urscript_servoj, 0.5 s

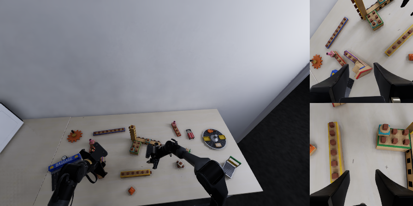R joints 33 111 -66 49 39 -86, 297 13 90, 4 58 -81, 99 -11 -2, 47. L joints -8 55 -56 0 64 35, 227 266 271, 53 -7 -85, -60 -74 -31, 47. Camera -40 7 971, 69 -4 -72, -3 -100 2
servoj([0.5705, 1.9347, -1.1605, 0.8539, 0.6780, -1.4980]) # right
rq_move(136) # right
servoj([-0.1458, 0.9665, -0.9694, -0.0042, 1.1240, 0.6089]) # left
rq_move(135) # left

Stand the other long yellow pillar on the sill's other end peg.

servoj([0.7241, 1.9441, -1.1609, 0.9223, 0.6127, -1.5182]) # right
rq_move(134) # left
